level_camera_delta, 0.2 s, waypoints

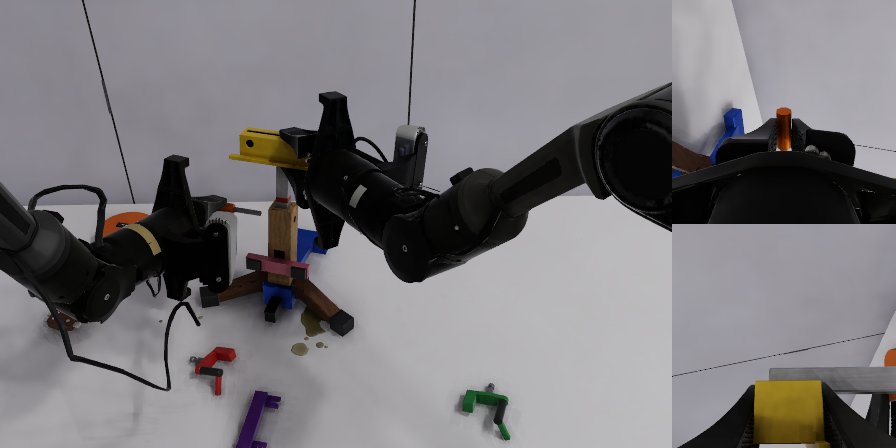R -46 408 639, -57 12 81, -5 98 -17, 27. L -141 502 655, 41 27 87, 7 -96 26, 11. Camera 618, 0 62 78, 100 0 0

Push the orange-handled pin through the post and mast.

R501504498500501500473 L500500500500500500489
